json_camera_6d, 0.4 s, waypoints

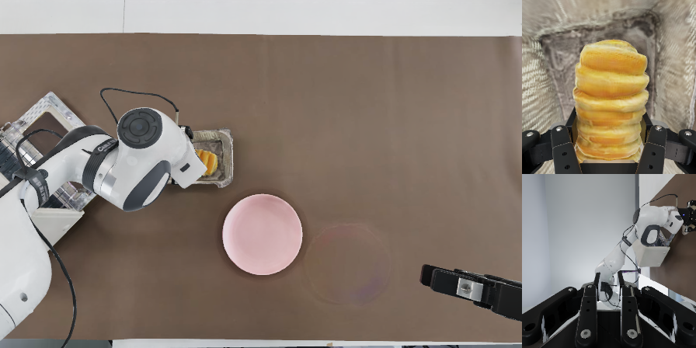R 183 109 344, -97 -23 12, 9 13 99, 26. L -186 -34 867, 0 11 99, -9 99 -11, 61. Camera 874, 0 -11 -99
{"right": {"position": [0.183, 0.109, 0.344], "rotation": [0.240, -0.965, 0.108, 0.090, 0.133, 0.987], "gripper": 0.026}, "left": {"position": [-0.186, -0.034, 0.867], "rotation": [0.996, 0.089, -0.015, -0.090, 0.990, -0.113], "gripper": 0.061}}

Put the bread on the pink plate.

{"right": {"position": [0.183, 0.108, 0.343], "rotation": [0.238, -0.966, 0.105, 0.100, 0.132, 0.986], "gripper": 0.026}, "left": {"position": [-0.186, -0.037, 0.837], "rotation": [0.996, 0.092, -0.016, -0.093, 0.989, -0.111], "gripper": 0.061}}
